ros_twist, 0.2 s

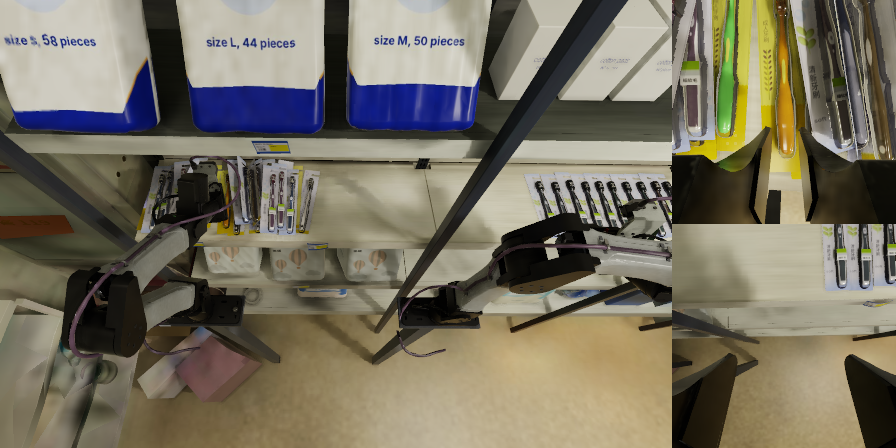R 99 -591 228, 82 -2 -58, -2 -100 0, 87. L 280 297 73, 76 5 -65, 7 -100 0, 22. Camera -197 -26 898, 46 -1 -89, 1 -100 2

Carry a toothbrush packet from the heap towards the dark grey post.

right_twist: {linear: {x: 0.000, y: 0.000, z: 0.000}, angular: {x: 0.00, y: 0.00, z: 0.00}}
right_gripper: {position: 0.087}
left_twist: {linear: {x: 0.003, y: -0.005, z: -0.040}, angular: {x: 0.02, y: -0.02, z: 0.06}}
left_gripper: {position: 0.021}
